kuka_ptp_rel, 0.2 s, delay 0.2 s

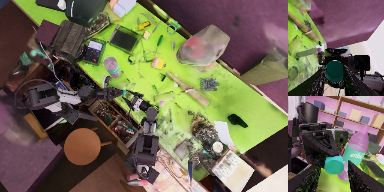R joints 26 112 45 79 -67 -4, 298 8 488, -5 100 7, 96 3 26, 45. L joints -37 94 20 79 15 -77, 293 32 486, 61 -79 9, -24 -8 97, 29. Camera 198 -189 1506, 15 11 -98, 58 -82 0

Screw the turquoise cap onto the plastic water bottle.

R: PTP_REL {A1 -0.06, A2 -0.06, A3 0.00, A4 -0.04, A5 -0.06, A6 0.00}
R: GRIP(43.8)
L: GRIP(0.0)
